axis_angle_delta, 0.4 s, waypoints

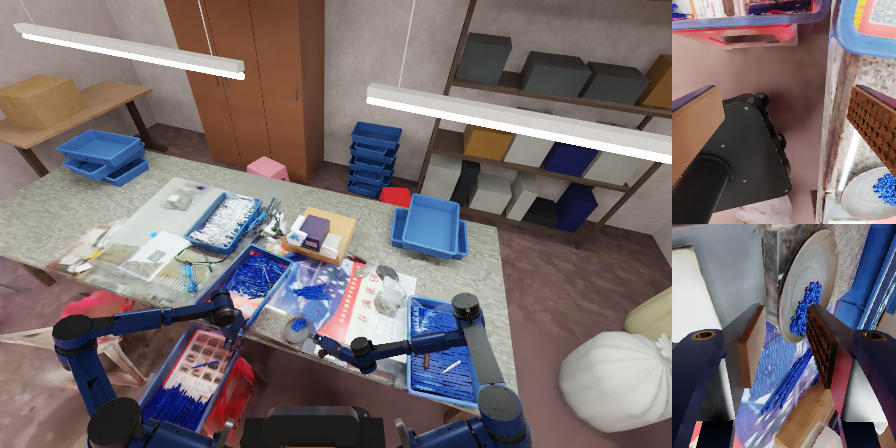R 425 31 70, 54 60 -60, 23 58 78, 27. L 400 329 121, 0 0 -100, 94 -33 0, 74. Camera -105 -18 1298, 71 -3 -71, -1 -100 3

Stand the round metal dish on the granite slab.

right position: -0.5 -0.7 1.8; rotation: -0.79 -0.20 -0.58 0.7; gripper: 3.7
left position: 0.0 -0.1 0.0; rotation: 0.06 -0.34 -0.94 0.2; gripper: 7.5
